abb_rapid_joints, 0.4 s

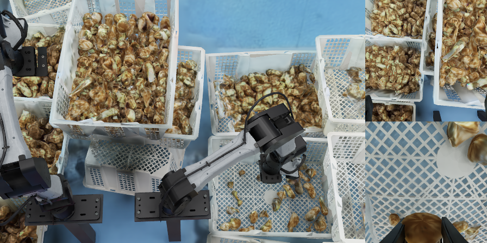R joints -62 167 89 -16 0 29, 173 -478 101, -3 5 -100, -100 2 3, 30. L joints 13 77 99 -83 6 11, 276 197 702, 49 1 -87, 1 -100 -1, 98. Camera -352 -164 1627, 44 -2 -90, -4 -100 0
T_ROB_R: MoveAbsJ [-62.0,166.6,88.5,-15.5,-0.1,29.1], vmax, fine, tool0;
T_ROB_R: g_MoveTo 30.1;
T_ROB_L: MoveAbsJ [13.4,76.8,98.9,-83.5,5.7,11.5], vmax, fine, tool0;
T_ROB_L: g_MoveTo 98.2;

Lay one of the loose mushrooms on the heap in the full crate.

T_ROB_R: MoveAbsJ [-61.9,163.9,88.5,-15.5,-0.1,29.2], vmax, fine, tool0;
T_ROB_R: g_MoveTo 27.0;
